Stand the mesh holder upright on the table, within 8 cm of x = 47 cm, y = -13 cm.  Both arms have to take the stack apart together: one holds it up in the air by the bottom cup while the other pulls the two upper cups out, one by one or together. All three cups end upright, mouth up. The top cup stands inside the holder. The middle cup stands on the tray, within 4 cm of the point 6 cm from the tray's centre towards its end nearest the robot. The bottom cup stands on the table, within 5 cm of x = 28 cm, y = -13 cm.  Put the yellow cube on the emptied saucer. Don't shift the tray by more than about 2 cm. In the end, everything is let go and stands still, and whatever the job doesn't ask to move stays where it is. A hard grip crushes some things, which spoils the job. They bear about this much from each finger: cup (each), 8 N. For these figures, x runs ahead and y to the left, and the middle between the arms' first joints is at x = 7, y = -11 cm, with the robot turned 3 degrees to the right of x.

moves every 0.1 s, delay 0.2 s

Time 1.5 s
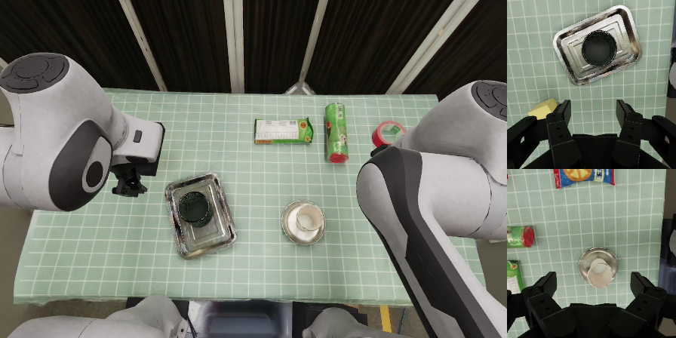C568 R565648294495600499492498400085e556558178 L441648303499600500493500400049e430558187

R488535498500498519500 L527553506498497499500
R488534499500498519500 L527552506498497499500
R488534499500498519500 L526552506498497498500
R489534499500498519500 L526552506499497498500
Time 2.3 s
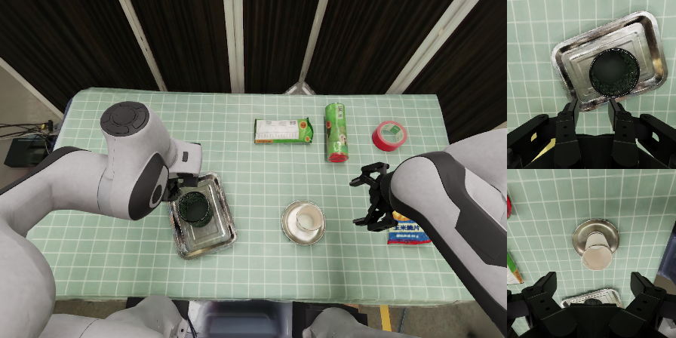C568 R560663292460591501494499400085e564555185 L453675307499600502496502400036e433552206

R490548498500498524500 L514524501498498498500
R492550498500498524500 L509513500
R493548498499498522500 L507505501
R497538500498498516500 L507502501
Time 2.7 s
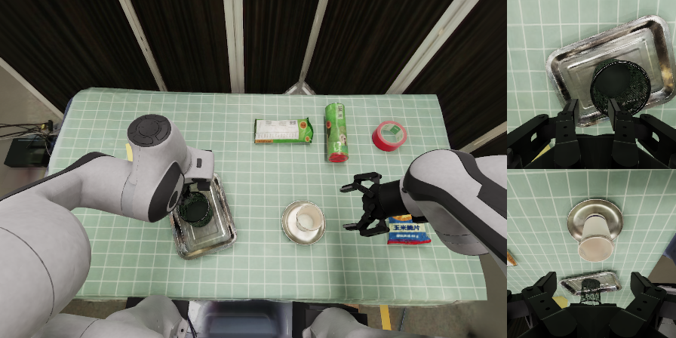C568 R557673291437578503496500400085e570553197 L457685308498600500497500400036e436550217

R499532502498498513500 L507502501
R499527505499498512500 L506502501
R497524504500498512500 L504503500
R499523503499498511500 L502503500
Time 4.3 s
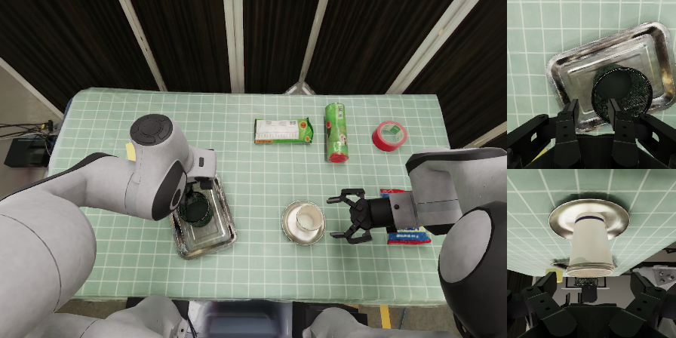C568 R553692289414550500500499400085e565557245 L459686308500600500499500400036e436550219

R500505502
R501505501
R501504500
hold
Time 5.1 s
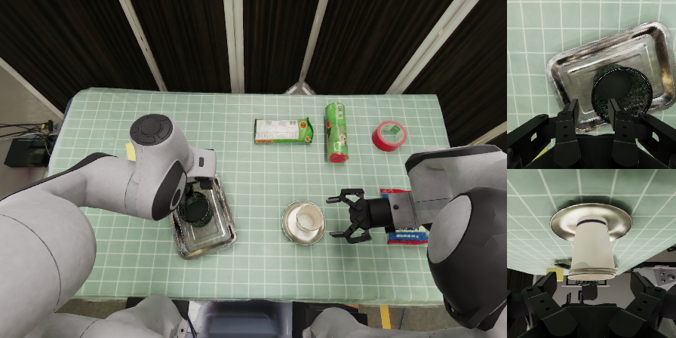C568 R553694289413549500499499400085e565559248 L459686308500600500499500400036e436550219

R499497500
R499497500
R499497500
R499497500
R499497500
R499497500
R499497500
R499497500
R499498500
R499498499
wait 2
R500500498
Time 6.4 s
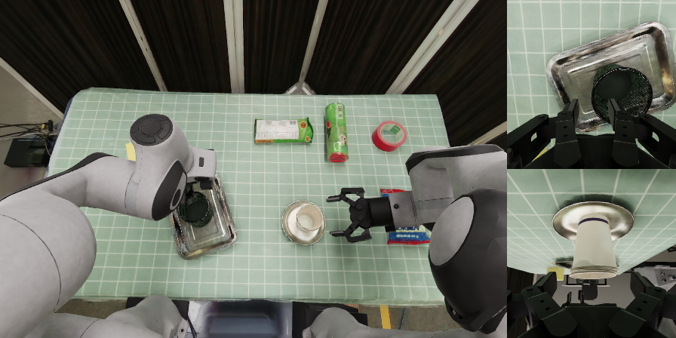C568 R553693290413549501499500400085e565559248 L459686308500600500499500400036e436550219

R500501498
R500501498
R500501498
hold
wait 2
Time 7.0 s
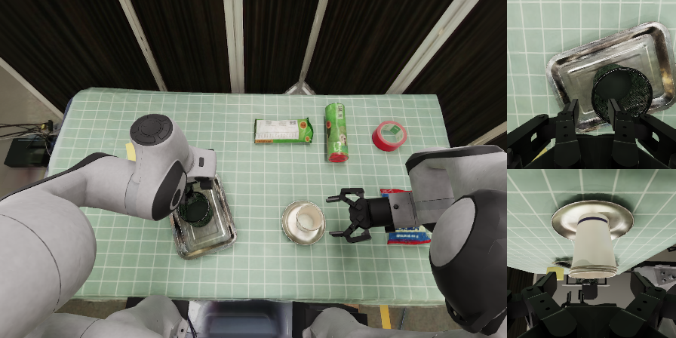C568 R553693290412548501499500400085e565559248 L459686308500600500499500400036e436550219

hold
R495507500 L500510499
R489513501 L500520499
R482520501 L500532499
R478525501 L500543500
R478527500 L501546501
R481528499 L502544502
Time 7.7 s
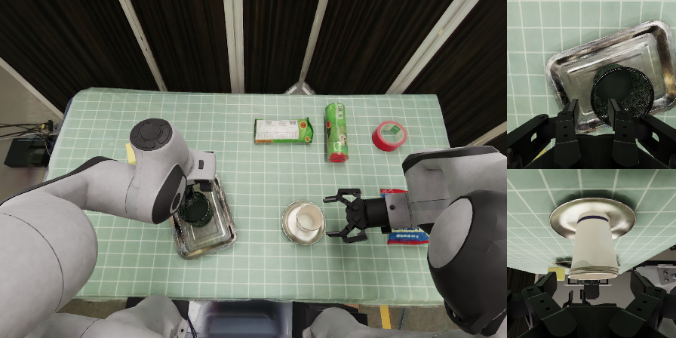C568 R550694290412548502498499400085e565559248 L458688308501600501499501400036e436550221

R483528498 L502534503
R483527498 L502523504
R484526498501498499500 L501515505499500501464
R484525498501497499500 L501509507500500501464
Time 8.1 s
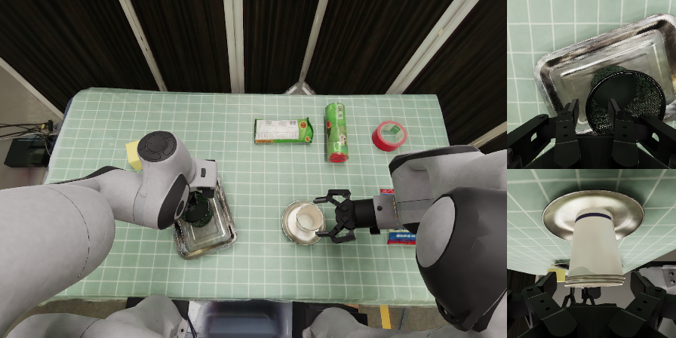C568 R544697290412548502497499400085e563560250 L458697307501600501498501400036e437551230

R487523498501497498500 L501507507500499501464
R489522499501497498500 L501508507500499501480
R491521499501498498500 L501508506499499501495
R491520499 L501509505
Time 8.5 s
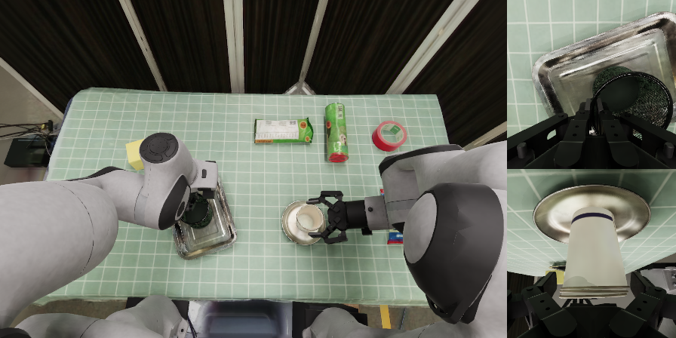C568 R540700290412548502497498400085e561561253 L458698307500600501498501400005e438551232

R494519498502498499500 L501495504
R496518498502497499500 L501481504
R497517498502497499500 L506468505
R498516499 L510456506
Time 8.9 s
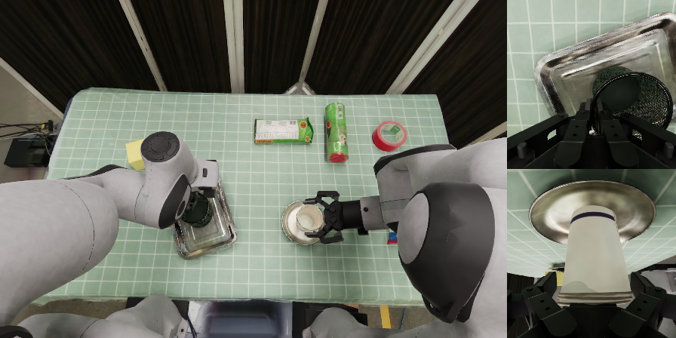C568 R538701290412548502497498400085e560561254 L459698308500600501498501400005e438551231

R498516499 L513451505
R498516499 L525461507
R498515499 L536474508
R499513499 L545487510
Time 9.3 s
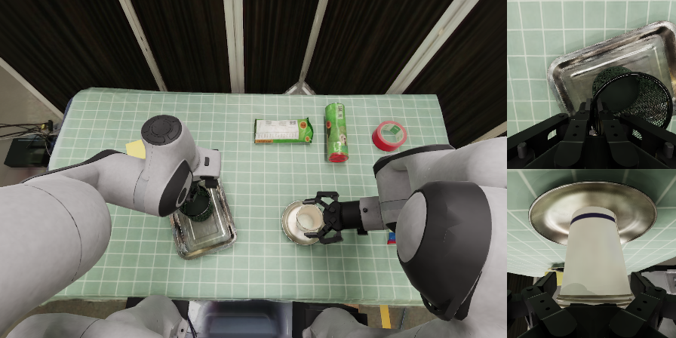C568 R537702290412548502497500400085e560562254 L461689311499600500498500400005e437550227

R501509501 L549496512
R502504503 L550501515497499499496
R502500503 L550505518496499499496
R501497502 L549507520496499499496
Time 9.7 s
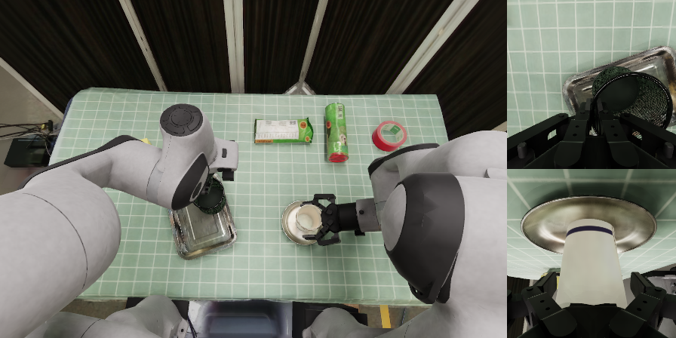C568 R537706289413549500500500400085e558564258 L472683315499600503498503400005e439550225

R499496501 L549508522496499500496
R499495500 L548507522497500501496
R499496499 L547512521497500501496
R499496500 L545516520497500501496
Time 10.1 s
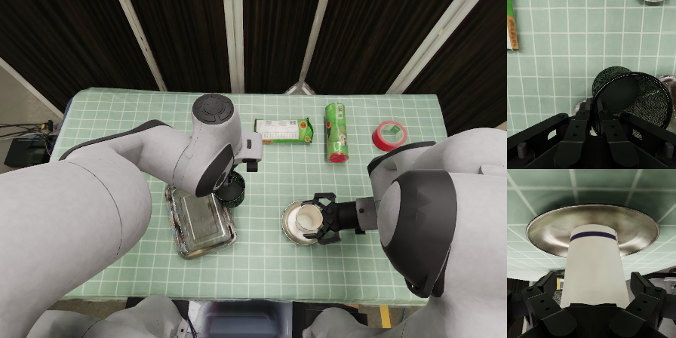C568 R537706290413549500500500400085e558565259 L486683320500600503499503400005e442552234

R500496500 L538518516497500501496
R500497500 L525524511497499501496
R500497500 L515526507
R501497500 L507525504
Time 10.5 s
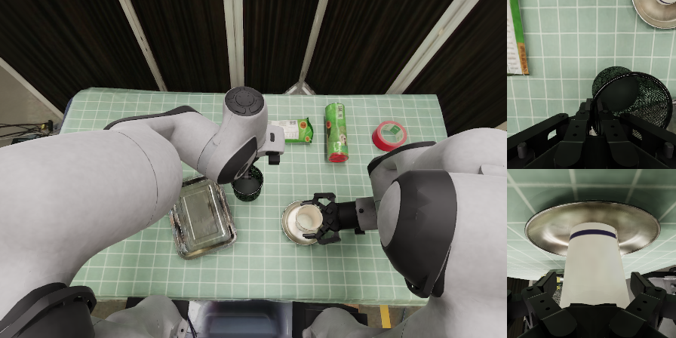C568 R537706290413549500500500400085e558565259 L498687325500600502498502400005e445554244

R501497500 L505521504
R501497500 L504517504
R501497500 L503511504
R501497500 L503509504
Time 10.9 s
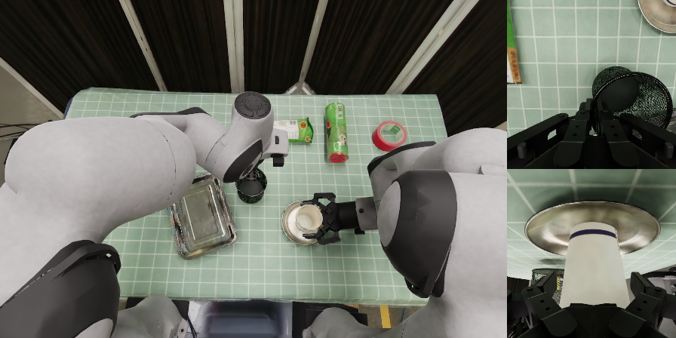C568 R537706290413549500500500400085e558565259 L500694325499600500499500400005e448557251

R500497500 L503509504
R500497499 L504510504
R500497499 L504511504
R499498499 L504511503
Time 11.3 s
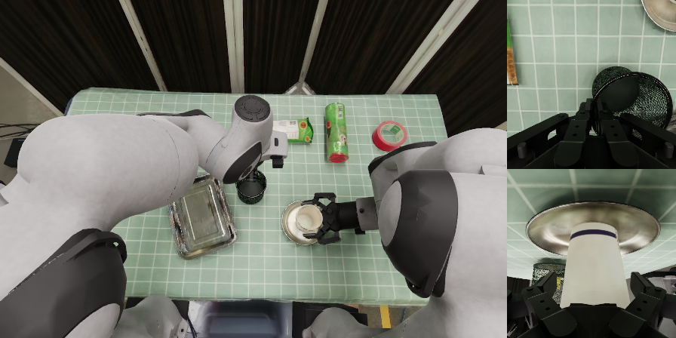C568 R537706290413549500500500400085e558565259 L500697325499600500499500400005e448558253

R499499498 L504509503
R499499497 L504506503
R499500497 L504503504
R500500497 L504502504
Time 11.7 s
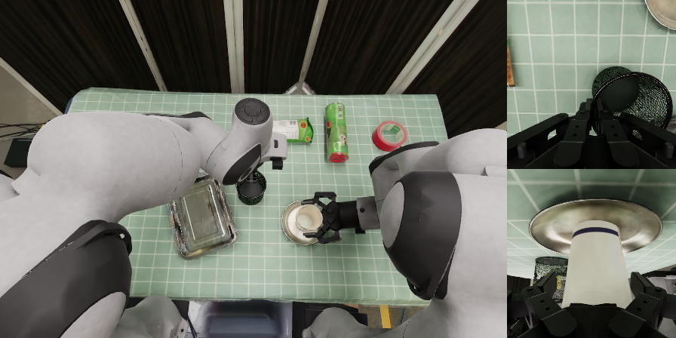C568 R537705290413549501499501400085e559564258 L500699325499600500499500400005e448559255

L503502504
L503502503
L502502502
L501502501
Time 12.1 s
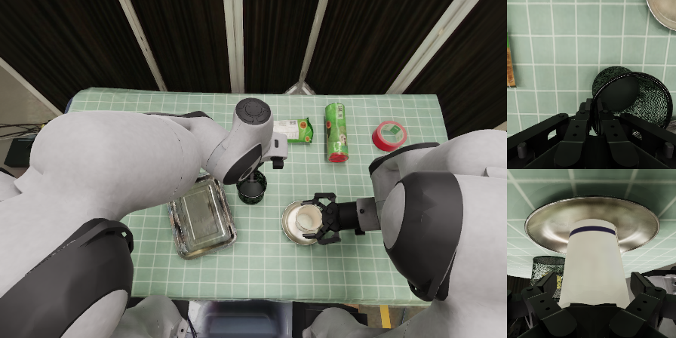C568 R537705290412548501499500400085e559564258 L500699326499600500499500400005e449559255

L501502500
L500502499
L500502499
R501501500500500499477 L500502499500500500518
R501501500500500499477 L500502499500500500518
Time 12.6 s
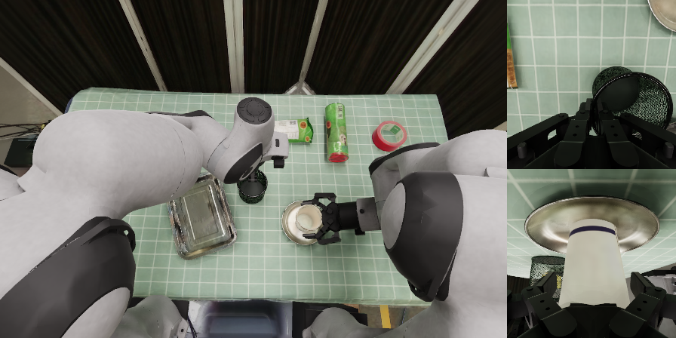C568 R537705290412548501499500400085e559564258 L501699326499600500499500400005e449560256

R501501500500500499478 L500502499500500500518
R500501500500500500493 L500501500499501500507
hold
L499496501
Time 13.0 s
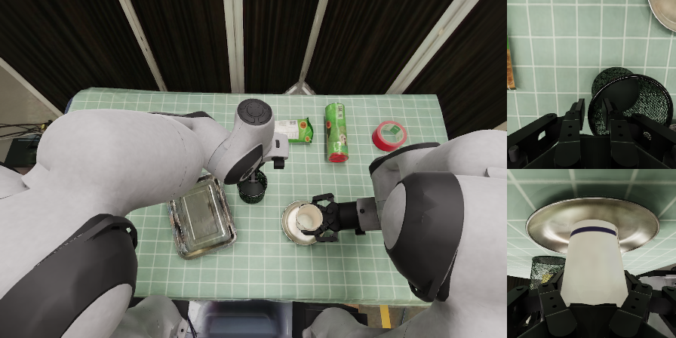C568 R537705290413549501499500400063e559564258 L501701326499600500499500400022e449560257

L499495501
L498496500
L498497499
L497497498
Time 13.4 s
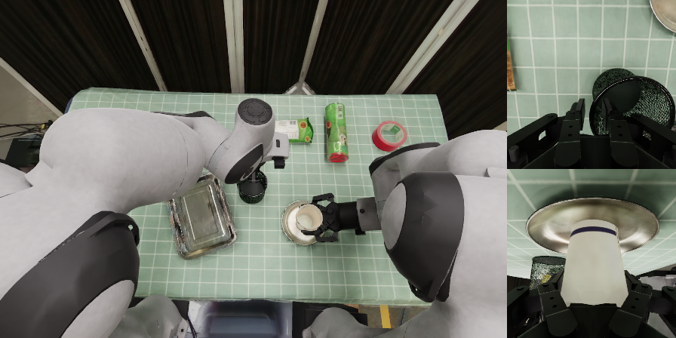C568 R537705290413549501499500400063e559564258 L501700327500600500499500400022e449560257

L497497498
R500489499 L497484498
R500478499 L498471498
R497466499 L499450498
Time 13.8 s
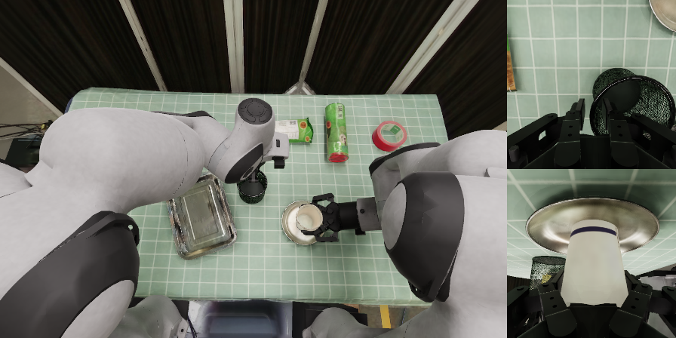C568 R537705290413549501499500400063e559563257 L501700327499600500498500400022e449560256

R494457499 L500433496
R485462496 L502434484
R477471492 L503441473
R473482488 L503455466
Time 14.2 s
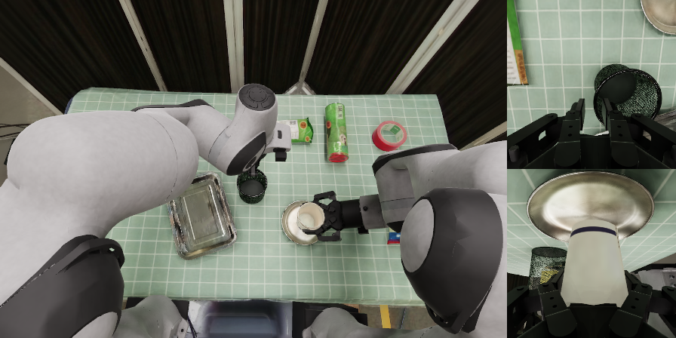C568 R537698290412548500499499400063e560560250 L501689328498600499498499400022e448557250

R470491485 L504473455
R469495487 L504486448
R468497490 L504494444
R467497493 L504495442
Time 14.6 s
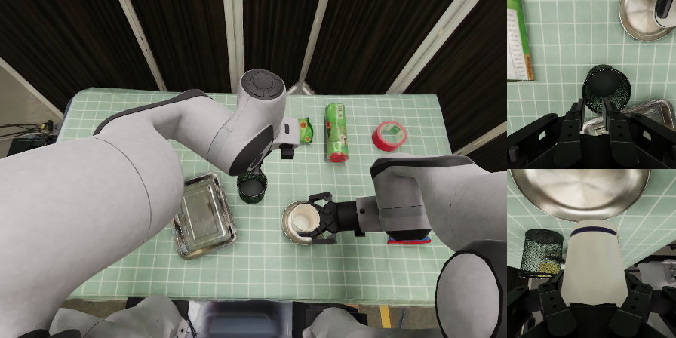C568 R531692286412548500500500400063e562555239 L503674321498600500497500400022e445552237

R467496494 L503494442501497499500
R468496494 L503492443501497499500
R469495495 L502491444502496499500
R472495496 L501491448502496499500
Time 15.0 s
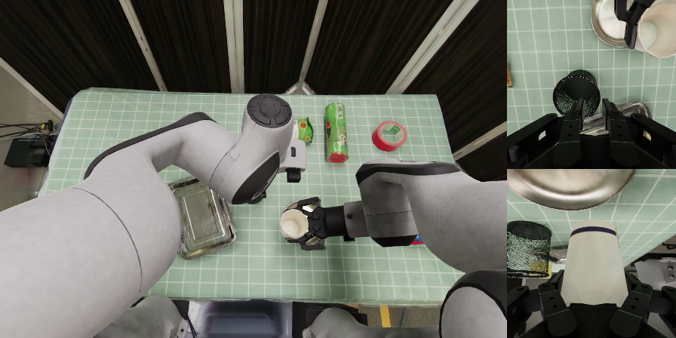C568 R523692283413548499501500400063e561554236 L506673307499600499496498400022e443551227

R475495497 L500492454502496499500
R479496498 L498493460501496499500
R484496499 L497495470501496499500
R488497501 L497497475501496499500
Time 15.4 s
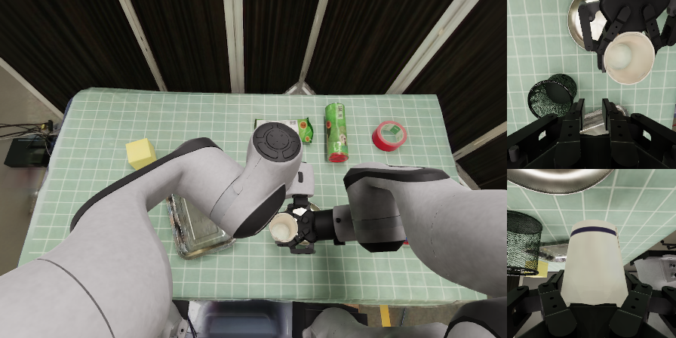C568 R516692281413549499501500400063e560553233 L508671293499600499496499400022e440551216

R491497503 L498498478501496499500
R492497504 L499499479500497499500
R493497504 L499499480500497499500
R493498504 L499499481501496499500
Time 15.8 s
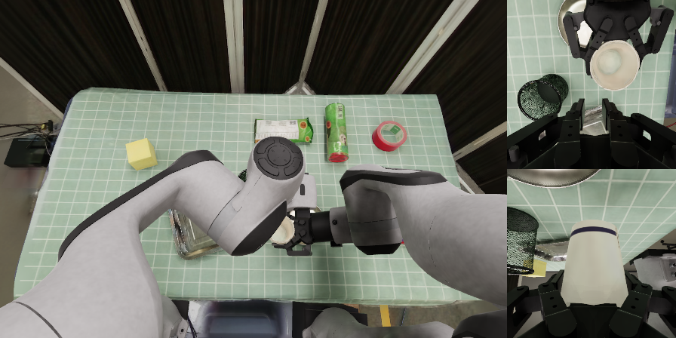C568 R514691280413549499501500400063e560552231 L508670288499600499496499400022e438551211

R494498503 L498499482501496499500
R495499501 L498498481501496499500
R498499501 L497498483501496499500
L497499486501496499500
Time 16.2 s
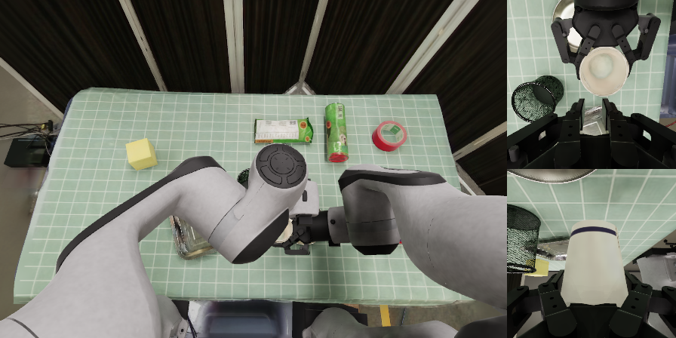C568 R513691281413548501499500400063e560552231 L508670285499600499496499400022e437551209

L497499488501497499500
L496500490501497499500
L497500491500496499500
L497500491500496499500
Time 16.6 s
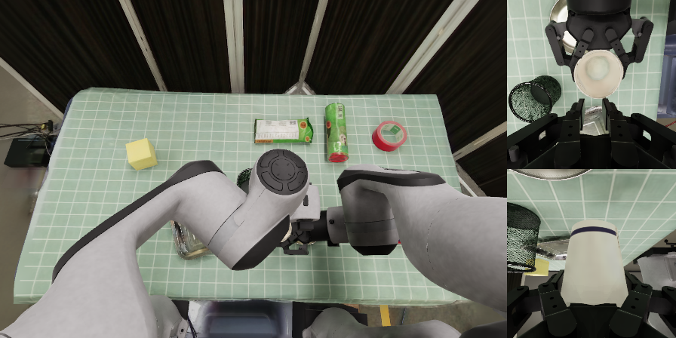C568 R512691281413549501499500400063e560552230 L509669283499600500496499400022e436551207

L497500491500496499500
L497500493
L497500495
L498499497
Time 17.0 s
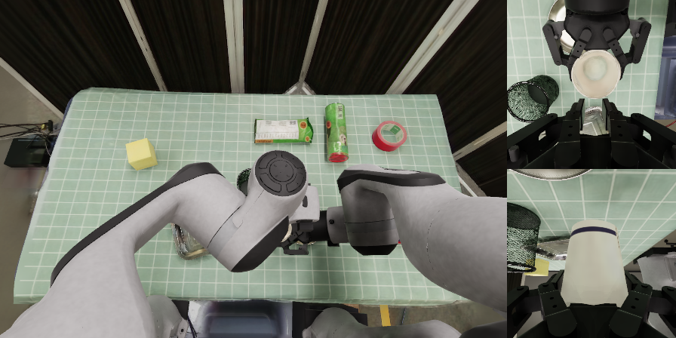C568 R512691281413549501499500400063e560552230 L508670282499600499498499400022e436552206

hold
hold
L502501501
L502501501
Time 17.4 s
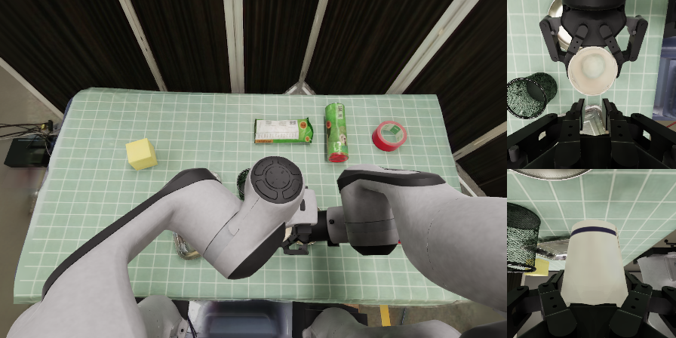C568 R512691281413549501499500400063e560552230 L507669281500600500499500400022e434552204

L502501501
L502501501
L502501501
L502501501
L502501501
L502501501
L502501501
L502501501
L502501501
L502501501
L502501501
L502501501
L513503501500501500483
L524504500500501500483
L529509501500500500484
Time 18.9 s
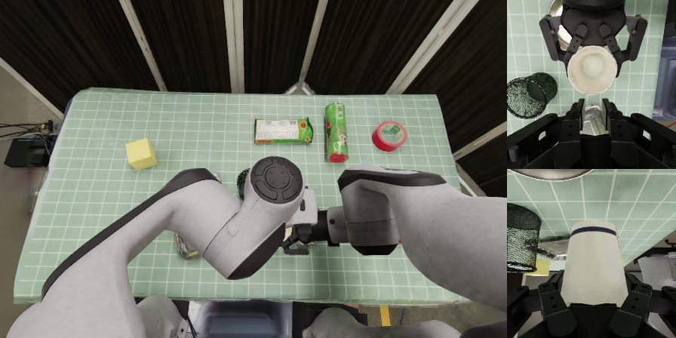C568 R513691281413549501499500400063e560552230 L507669280500600500499500400022e435552204

L529513501
L520517503
L510519505
L502519507
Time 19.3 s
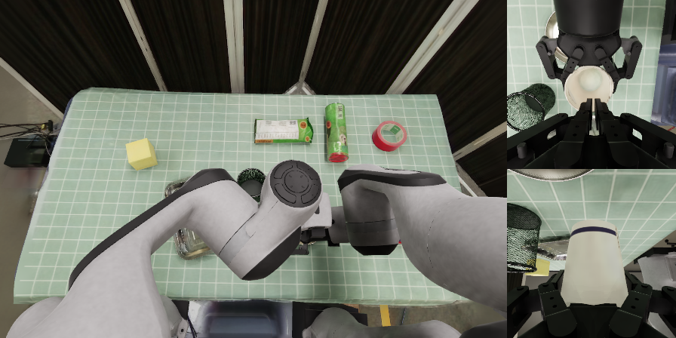C568 R513691281413549501499500400063e560552230 L516671279501600499499499400005e438551209

L498516508
L497513508503501502495
L496509508503501502514
L495508508503501502500
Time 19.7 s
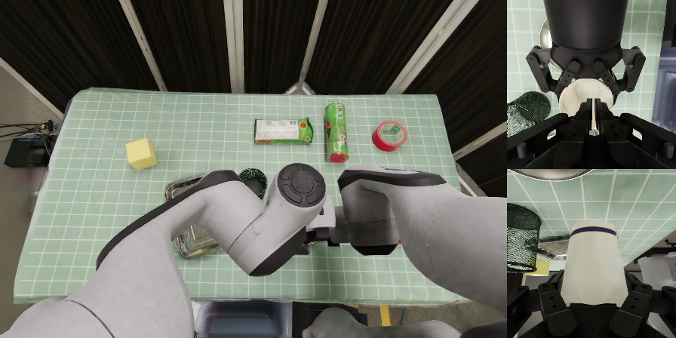C568 R513691281413549501499500400063e560552230 L518676278501600497499497400005e441551214

L494508508504501501500
L494510508504501501492
L494511507504501502486
L493509506503500502486
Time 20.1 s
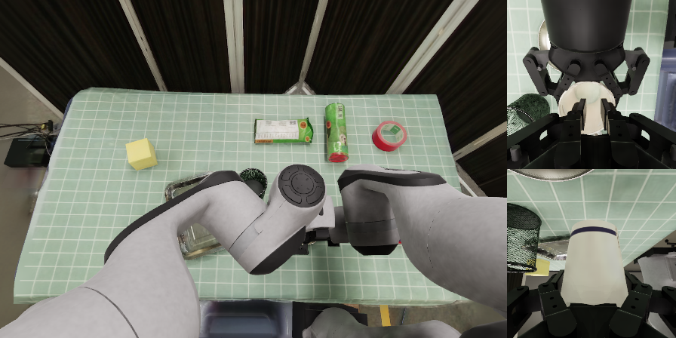C568 R513691281413549501499500400063e560552230 L518678279501600497499497400019e442551216

L492508506503500502500
L492505507503501502500
L492503507504501502500
L492502507504501502495
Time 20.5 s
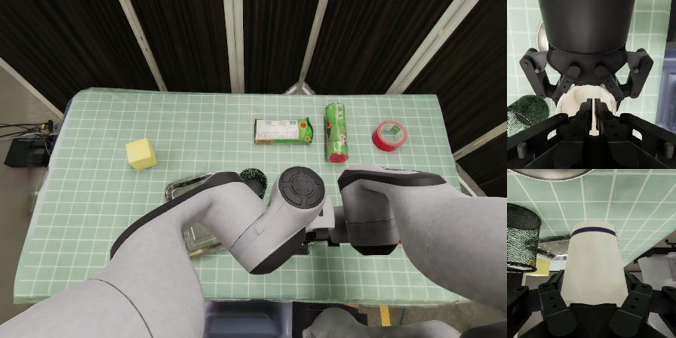C568 R513691281413549501499500400063e560552230 L519680279501600497499497400005e443551218

L493502507504501502514
L493502505
L495501503
L497501501501500500492
